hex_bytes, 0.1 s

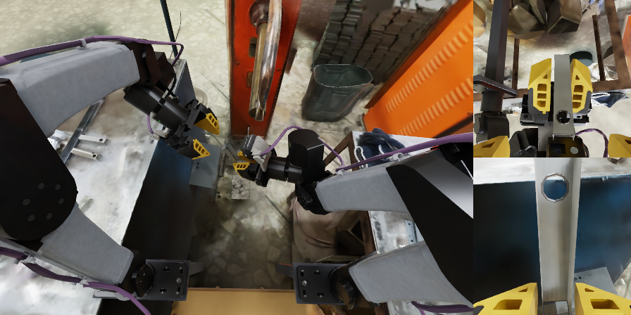R 2 476 231, -87 35 35, 35 -6 93, 19. L -67 400 246, 69 69 -22, 31 -1 95, 55. Camera 539, -1 89 45, 100 1 0

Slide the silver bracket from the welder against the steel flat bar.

800800800800800800DFC80080080080A7FD7FA674
